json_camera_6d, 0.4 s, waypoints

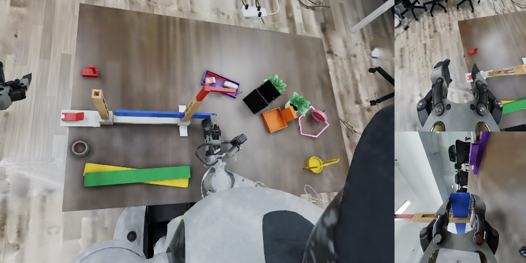R 52 -51 883, -6 -97 23, -27 24 93, 44. L -445 -138 560, -4 -65 75, 96 18 21, 47. Camera 875, 26 -24 -94
{"right": {"position": [0.052, -0.051, 0.883], "rotation": [0.961, 0.004, 0.277, -0.269, 0.243, 0.932], "gripper": 0.044}, "left": {"position": [-0.445, -0.138, 0.560], "rotation": [0.279, -0.733, -0.620, 0.959, 0.185, 0.214], "gripper": 0.047}}

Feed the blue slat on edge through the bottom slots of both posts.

{"right": {"position": [0.044, -0.052, 0.880], "rotation": [0.961, 0.004, 0.276, -0.269, 0.241, 0.933], "gripper": 0.000}, "left": {"position": [-0.445, -0.138, 0.560], "rotation": [0.279, -0.734, -0.620, 0.959, 0.183, 0.214], "gripper": 0.047}}
